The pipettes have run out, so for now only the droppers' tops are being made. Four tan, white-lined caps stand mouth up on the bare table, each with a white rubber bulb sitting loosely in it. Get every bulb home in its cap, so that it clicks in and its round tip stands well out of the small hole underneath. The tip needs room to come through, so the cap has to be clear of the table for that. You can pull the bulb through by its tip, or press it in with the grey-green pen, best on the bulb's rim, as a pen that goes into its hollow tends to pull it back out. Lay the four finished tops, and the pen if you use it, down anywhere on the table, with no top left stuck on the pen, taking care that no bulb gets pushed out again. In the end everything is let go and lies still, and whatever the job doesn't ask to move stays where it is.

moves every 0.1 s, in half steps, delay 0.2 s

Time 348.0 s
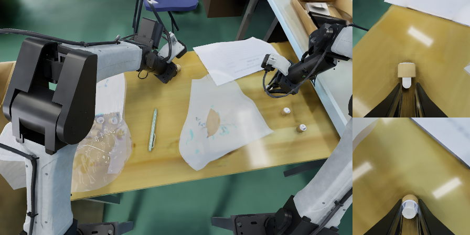C563 R580637346467593515545501589021 L498637364546578542568499427019

R500498500500500500480 L496410493510512486500
R500466500501498502490 L491394489516514481500
R500434500502494507490 L489394478519516478500
R490406497504488516490 L493414459517520478500
R479390492506482524490 L501428452519520476500
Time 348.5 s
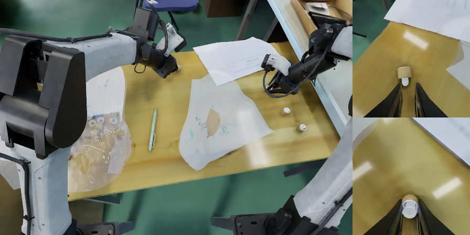C563 R580636345467593515545502589021 L498628362554574540564495423019

R468394481504480530490 L507440454520518479500
R440418462502478532490 L511448451522518479500
R418440450501478534490 L511450451523518477500
R402450442501478534490 L514450450525518478500
R421448457505482526490 L511448468524512482500
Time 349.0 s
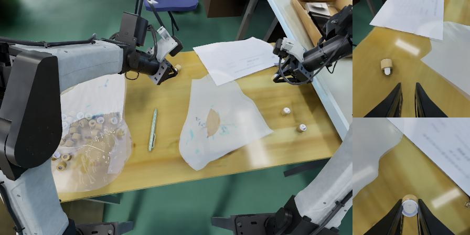C563 R578623345456589514536503593021 L498623352565567536556490418019

R418438465512482524490 L513448468526512482500
R416440466514482525490 L514450464526514480500
R405444453511482528490 L516456449524516480500
R422450468513486522490 L515456463521512483500
R421450470512486524490 L515452463522512481500
